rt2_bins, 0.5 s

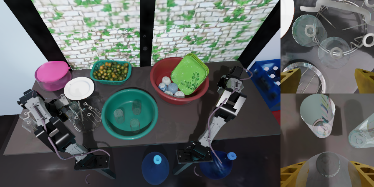R 436 -629 109, 46 -33 -82, -58 -81 0, 54. L 256 461 196, 27 -24 -93, -83 -54 -11, 76. Camera -197 4 995, 57 -1 -82, -6 -100 -3

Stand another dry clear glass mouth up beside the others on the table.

0 125 130 108 124 127 128 218 130 117 104 119 144 128 68
